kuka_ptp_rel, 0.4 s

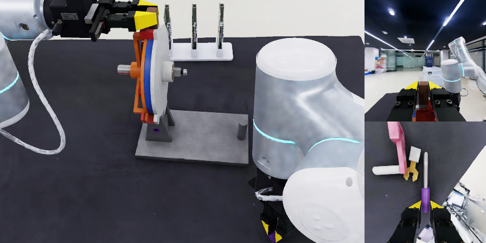R joints 54 -43 -27 131 -19 42 104, 415 -151 25, -21 -4 -98, -80 -56 20, 15. L joints 42 -55 -53 92 -7 34 97, 689 59 334, -15 -99 3, -99 15 -1, 18. Camera 128 17 686, 66 0 -75, -4 -100 -3

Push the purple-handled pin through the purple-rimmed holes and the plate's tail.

R: PTP_REL {A1 1.43, A2 2.35, A3 0.03, A4 -0.58, A5 0.53, A6 -3.21, A7 -0.05}
R: GRIP(0.0)
L: GRIP(0.0)
